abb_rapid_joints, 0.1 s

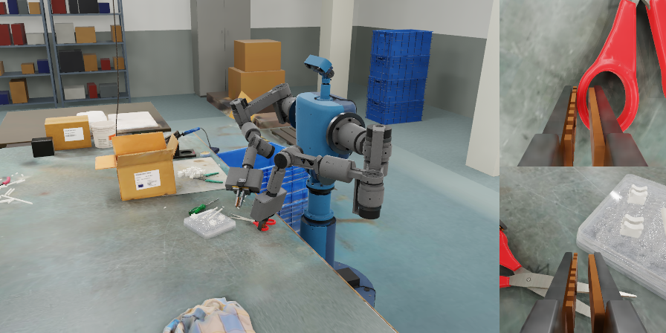R joints -22 100 -72 -144 -42 -137, 429 144 68, 45 66 -60, 82 -57 -1, 6. L joints 1 38 -110 -91 72 3, 382 265 22, 14 -27 -95, -87 -48 0, 7. Camera 942 1678 811, -32 -88 -34, -94 34 0
T_ROB_R: MoveAbsJ [-21.6,100.1,-71.6,-144.5,-41.9,-136.8], vmax, fine, tool0;
T_ROB_R: g_MoveTo 6.2;
T_ROB_L: MoveAbsJ [0.5,37.6,-110.0,-90.7,72.1,3.5], vmax, fine, tool0;
T_ROB_L: g_MoveTo 6.6;

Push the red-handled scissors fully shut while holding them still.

T_ROB_R: MoveAbsJ [-23.5,98.9,-74.1,-146.9,-41.6,-136.8], vmax, fine, tool0;
T_ROB_R: g_MoveTo 1.7;
T_ROB_L: MoveAbsJ [0.7,37.6,-110.1,-90.5,71.8,3.2], vmax, fine, tool0;
T_ROB_L: g_MoveTo 0.0;
